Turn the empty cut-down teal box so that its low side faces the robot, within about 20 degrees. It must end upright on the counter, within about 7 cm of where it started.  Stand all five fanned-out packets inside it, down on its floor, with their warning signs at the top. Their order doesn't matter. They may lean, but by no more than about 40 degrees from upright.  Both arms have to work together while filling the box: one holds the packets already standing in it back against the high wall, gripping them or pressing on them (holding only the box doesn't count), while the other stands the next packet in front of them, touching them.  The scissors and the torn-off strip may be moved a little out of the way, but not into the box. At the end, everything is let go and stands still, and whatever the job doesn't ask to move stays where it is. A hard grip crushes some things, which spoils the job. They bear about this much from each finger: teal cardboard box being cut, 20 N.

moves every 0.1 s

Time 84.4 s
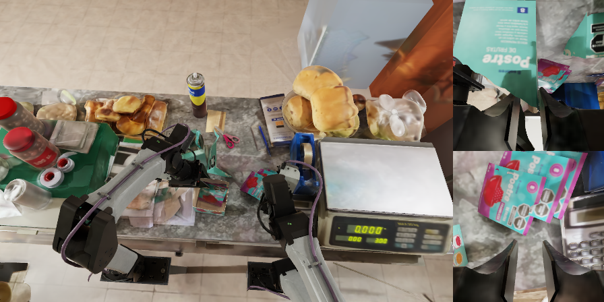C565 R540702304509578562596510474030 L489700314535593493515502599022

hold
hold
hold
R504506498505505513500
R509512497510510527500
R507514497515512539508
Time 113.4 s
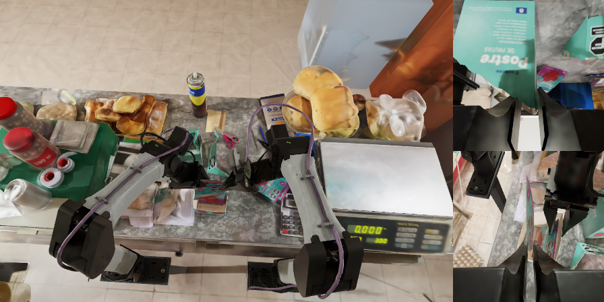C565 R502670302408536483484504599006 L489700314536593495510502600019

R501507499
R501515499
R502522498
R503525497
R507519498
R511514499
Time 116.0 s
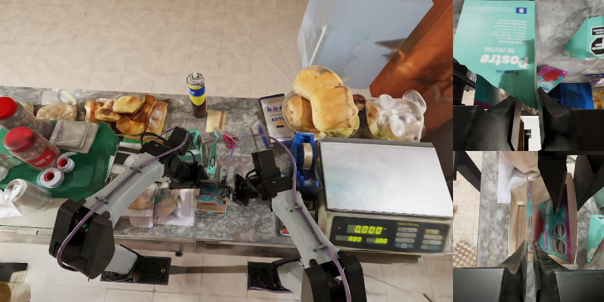C565 R499696302414552501505507600006 L489700314536593495510502600019

R502502514490502500495
R502496515485502501495
R502497511487502501495
R502498506492501502495
R502499501496501502495
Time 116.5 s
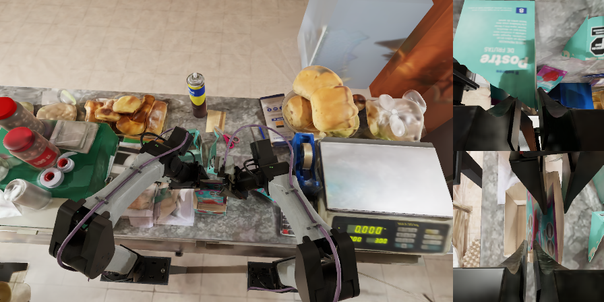C565 R499695306415553496506518598006 L489700314536593495509502600019

R501499502497501502495
R501499502497501502495
R501499502498500502495
hold
hold
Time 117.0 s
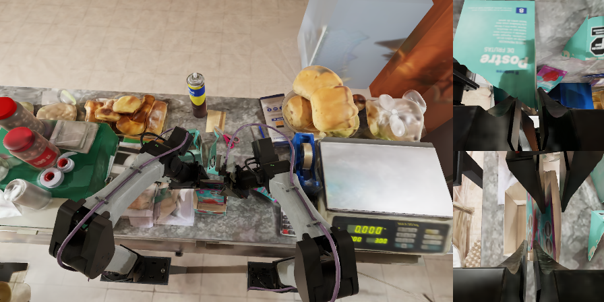C565 R499695306414552496507519598006 L489700314536593495509502600019

hold
hold
hold
hold
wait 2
R500501500499501500514
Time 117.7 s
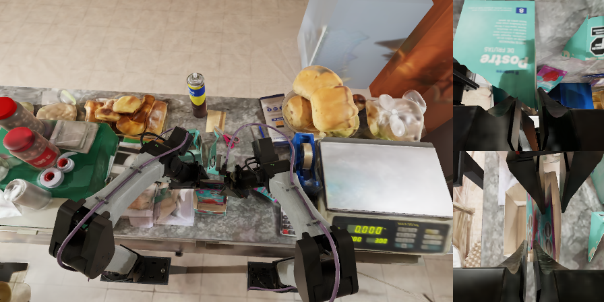C565 R499695306414551495506519598007 L489700314536593495509502600019

R500501500499501500507
R500501500499501500505
hold
hold
hold
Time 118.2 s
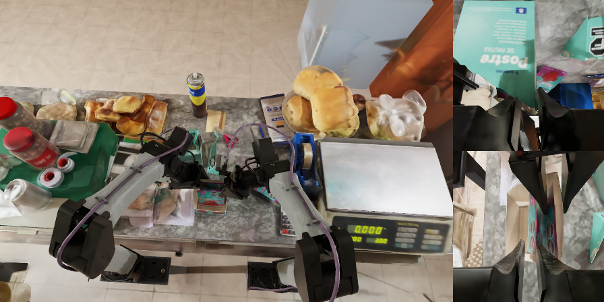C565 R499695306414550495506521598013 L489700314536593495509502600019

hold
R501493501
R501485502
R511475500
R520468497
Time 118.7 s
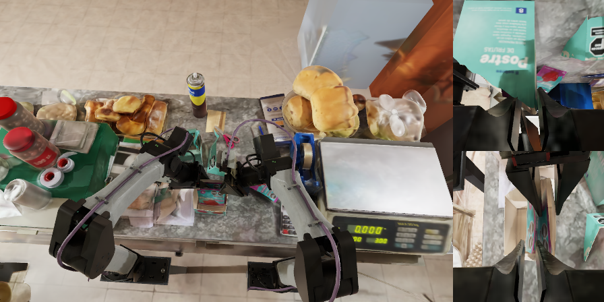C565 R500690308414550497508520598013 L489700314536593495509502600019

R540478498496511493504 L500500500500500500514
R554488499492521487500
R568500508488529482507 L500492500
R577505518487534479500 L500484500500500500495
R567510525486536478506 L499475499499500500495
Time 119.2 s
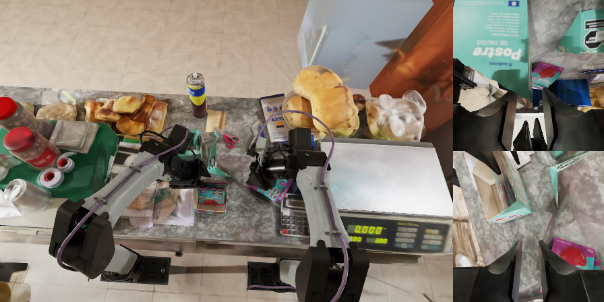C565 R524686316425562520543523587021 L490697316537593498509499600029

R553516527484537477500 L497471494498500501495
R535526528482538477506 L495476490496500502495
R528531533484540477500 L494481487495500502500
R522538537487542476506 L493488487495500502500
R522543541489544475500 L494492487496500502500
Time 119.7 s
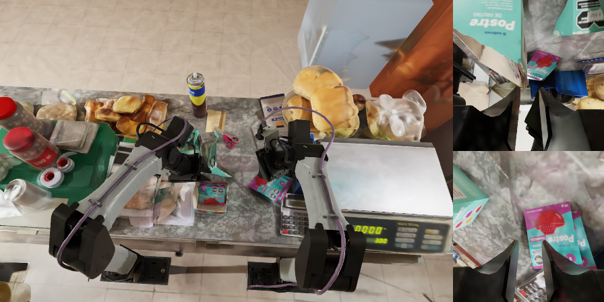C565 R534698325455585529581524554030 L490690317537593497509499600023

R521550543491545474506 L494495488497500501515
R520554544492546473500 L495496488497500501515
R518535535497534479500 L495498488498500501525
R515513526502523485500 L494500486498500501516
R513496517506513491500 L494500487497500501509
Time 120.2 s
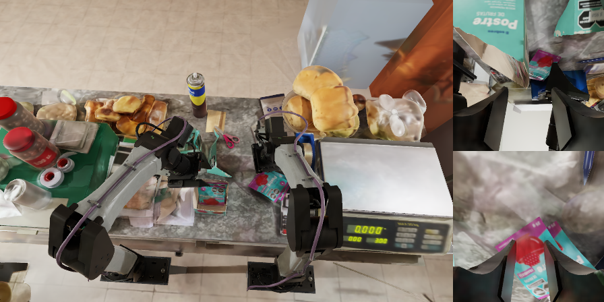C565 R536715334486595526598510516034 L490690316537593497509499600053

R510491514506507493500 L494501487497500501500
R508493510505504494500 L494503488497500501500
R507494509505503494500 L494503487497500501500
R505494507504501496500 L494502488497500501500
R503495505503500497500 L495502488497500501500
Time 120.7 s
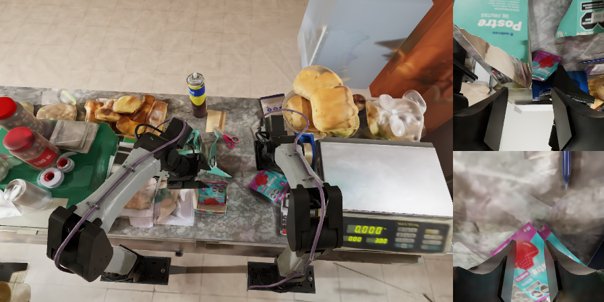C565 R538715336492595530599505511034 L490690315537593497509499600053

R500495503 L496500490
R499496502 L497501492497500501500
R499497501 L498501494
R499497500 L499501496
R500497500 L499501498
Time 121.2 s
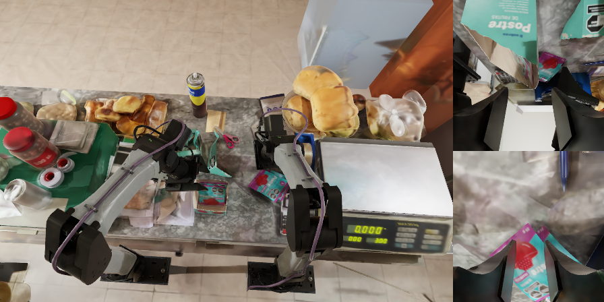C565 R538714337493595531599503511034 L489690313536593495509502600053

R500497500
hold
hold
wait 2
R499506506495499500494 L501506501
R499510512490499499494 L500512502
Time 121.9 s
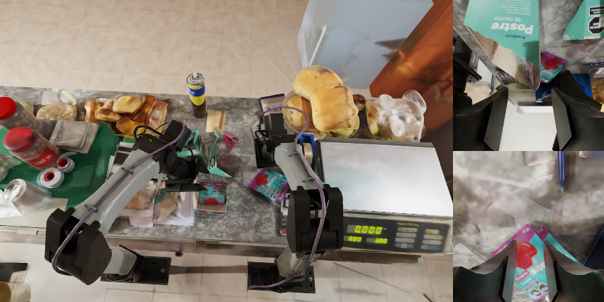C565 R538712340493594533599503511031 L488691312535593494509503600053

R499517512486499499489 L501519503
R500530501481499498493 L503522507
R501535487479499498489 L504520510504500498500
R501532485481498498493 L505519512504500498500
R501527484485499499500 L506514512504500498500
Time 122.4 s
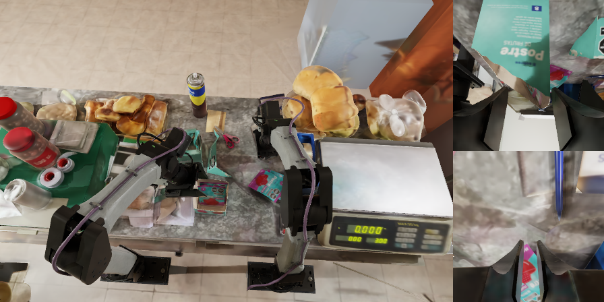C565 R538715347494597525599503512016 L487698310535593492509505599053

R501524484488499499500 L506510512504500498500
R501522482490499499500 L505508511503500498500
R501522481491499499500 L504507510
R502522478491499499500 L504506509502500499495
R502522475490499499500 L504506509502500499495
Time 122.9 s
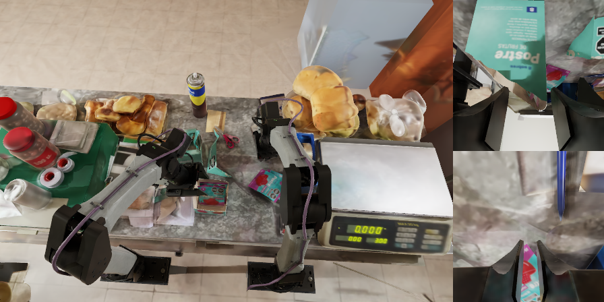C565 R538717345494597522599503512016 L488699311536593494509503600050

R502520476491499499500 L504506508501500499495
R502516480493499499500 L503506506501500499495
R501514482494500500500 L502504504500500499495
R500512484494500500500 L501501502500500500495
R497510483495502500500 L500500501500500500495
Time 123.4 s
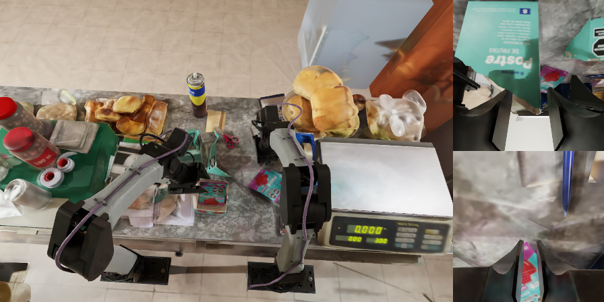C565 R538719342495598519599503512016 L489700313536593495509502600041

R494509480496504500500 L500499500500500500495
R492508476496506500500 L500498500501500500495
R491506476496508500500 L500499500500500500495
R494505482497508499500 L500499500500500500495
R497507485497507499500 L500499500500500500495
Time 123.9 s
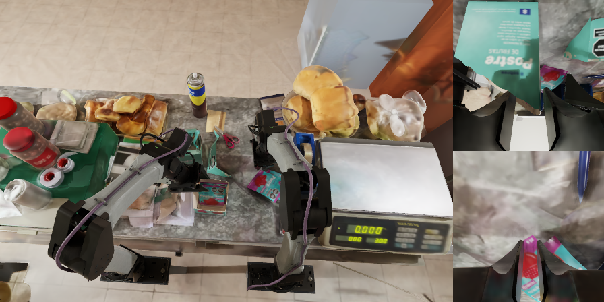C565 R535719338495598519600504508016 L489701313536593495509502600032

R500509487496505499500 L500499500500500500495
R501509487496504499500 L500499500500500500495
R502508488496503499500 L500499500500500500495
R502508488496502499500 L500499500500500500495
R502507489496501499500 L500499500500500500495
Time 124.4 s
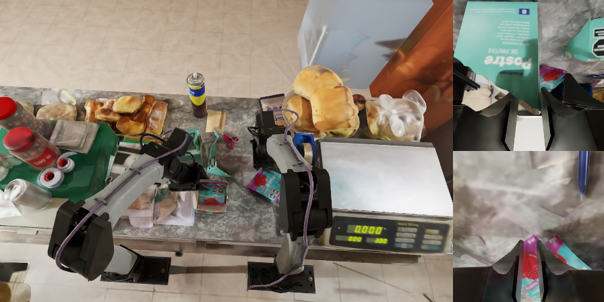C565 R535720338495598519600504505016 L489701313536593495509502600026

R501507490496501499500 L500499500500500500495
R501507491496501499500 L500499500500500500495
R501506491496500499500 L500499500500500500509
R501506491496500499500
R501506491495500500500
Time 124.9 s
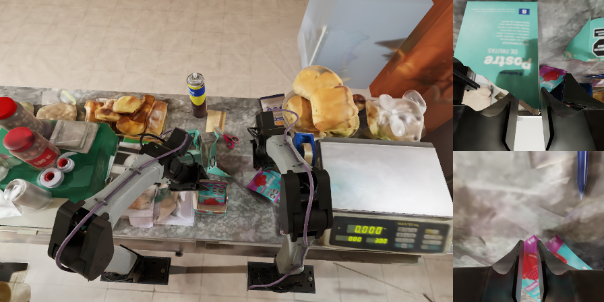C565 R535720338496598520600503504016 L489700313536593495509502600026

R501500496498500500500
R500495500500499500500
R502494505498495500500
R504493510497490500500
R505496514496487500500
R505501521497486500500
R503507516498489501500
R502509511499493502500
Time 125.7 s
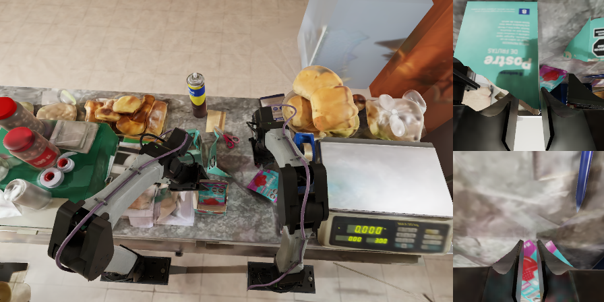C565 R536720340497599515599501515016 L489700313536593495509502600026

R501507509500495502500
R501507509501497502500
R500508510501497502500
R500508510501498503500
R500509509501498503500
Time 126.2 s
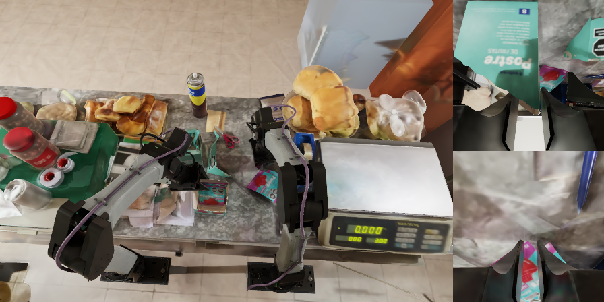C565 R536721340497599514599501516016 L489700313536593495509502600026

R500509509501498503500
R500508509501498503500
R500508509501498503500
R500507509501498502500
R500507509501498502500
R500507509501498503500
R500506508501498502500
R500503507
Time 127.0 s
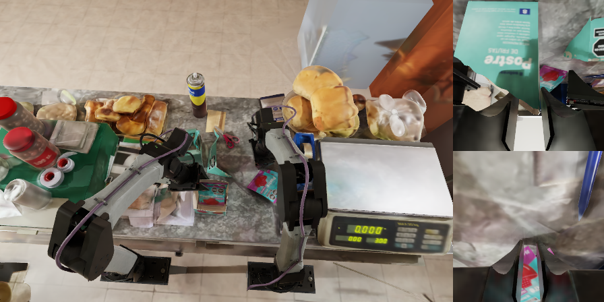C565 R536723340495599514598502517016 L489700313536593494509502600026

R500502507
R500502507
R500500504
R500499500
R501499499
R502499499
R501499497
R500499496
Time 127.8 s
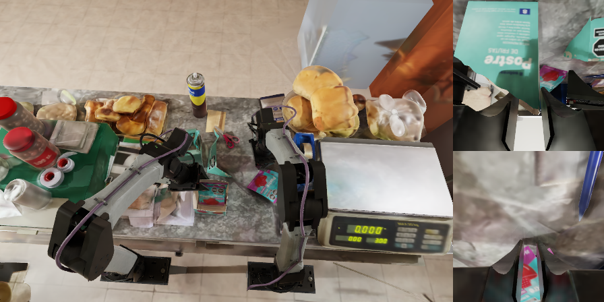C565 R536723340495599514598503518016 L489700313536593494509502600026

R498499494501502501500
R497499491501504501500
R495499488500505501500
R493499486500506500500
R492499485499507500500
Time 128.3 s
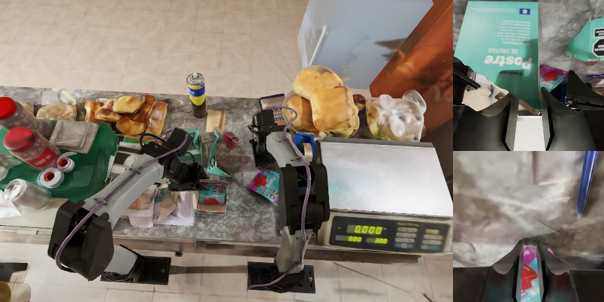C565 R536722340495598518599502516016 L489700313536593494509502600026

R493499483498507500500
R492499483496506500500
R492499483496504501500
R493499484496503501500
R493499484496503501500
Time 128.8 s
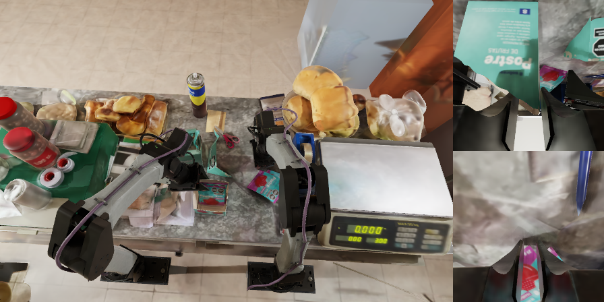C565 R536722340496598520599502511016 L489700313536593494509502600026

R493499484496502501500
R493499484495502501500
R494499486496501501500
R495499487496501501500
R495499488496501501500
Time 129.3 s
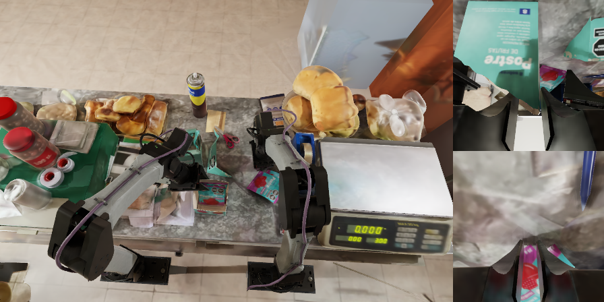C565 R535722338496598519600502510016 L489700313536593494509502600026

R496499489496500501500
R497499491497500501500
R498499493
R499499495
R500499496
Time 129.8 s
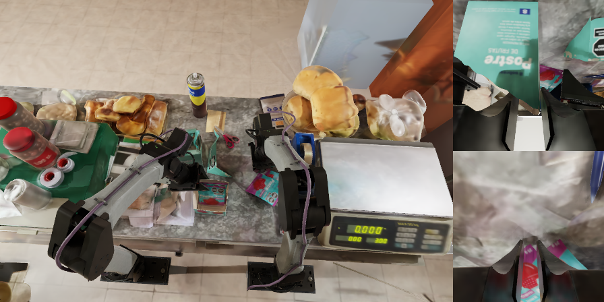C565 R534722336496599517600503509016 L489700313536593494509502600026

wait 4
R501499501
R501499502
R501499502
R501492503
R500486504
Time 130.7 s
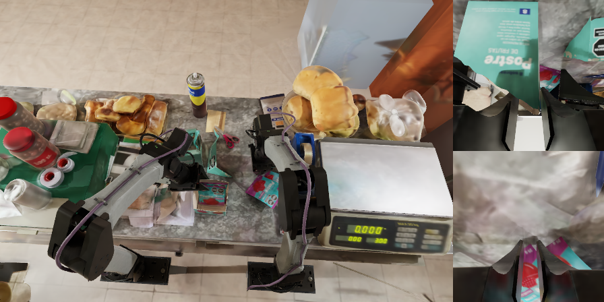C565 R534722334495599513600504509016 L489700313536593494509502600026

R500478508
R501470513504500499500
R503460506514503498500
R505454496524506498500
R510450471536509497507
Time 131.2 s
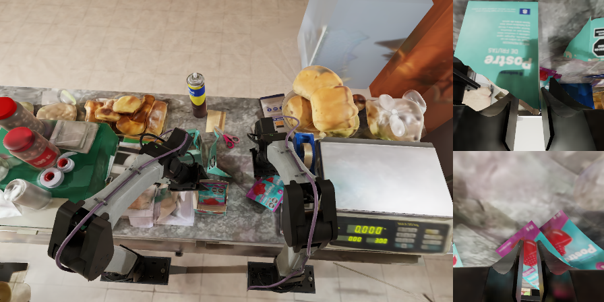C565 R534715324495599515600504507017 L489700313536593494509502600026

R515449462546512495507
R521458466546517496509
R524463477543522498505
R527471490535527501507
R529478491527531504500
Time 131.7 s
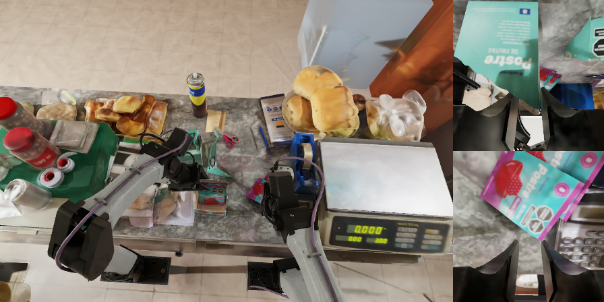C565 R541706299501585552599505490029 L489700313536593494509502600026

R522481503519524504500
R516484510513517501500
R510485517510509499500
R508487517508506498500
R508487518508505498500
